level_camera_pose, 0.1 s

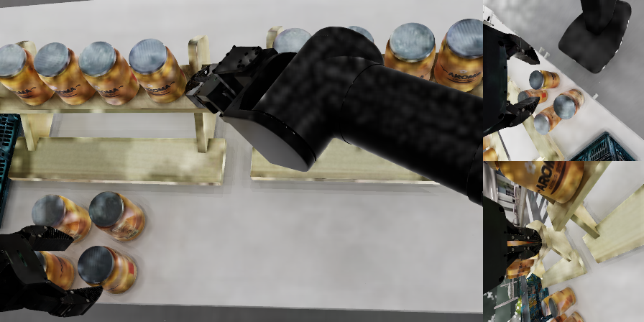R -200 701 403, -56 69 46, -63 0 -78, 0. L -383 754 145, 27 94 20, -60 0 80, 84. Camera 853, -18 92 36, 98 19 0
R450675351444569546437500422000 L404688286527594520440500580084

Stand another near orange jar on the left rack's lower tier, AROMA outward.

R451678349445571544437500422000 L405689286527594520441500581085
